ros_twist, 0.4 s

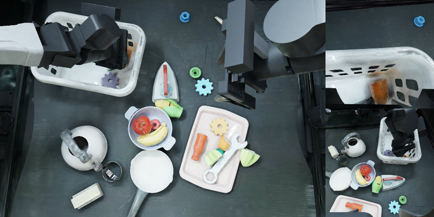R 36 -123 262, 9 70 -71, 99 -13 0, 73. L 175 115 47, 48 -34 -81, -32 -93 20, 45. Camera -118 -10 718, 21 0 -98, -2 -100 -1

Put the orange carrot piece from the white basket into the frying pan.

right_twist: {linear: {x: 0.000, y: 0.000, z: 0.000}, angular: {x: 0.00, y: 0.00, z: 0.00}}
right_gripper: {position: 0.073}
left_twist: {linear: {x: 0.009, y: -0.009, z: -0.030}, angular: {x: 0.00, y: 0.00, z: 0.00}}
left_gripper: {position: 0.046}
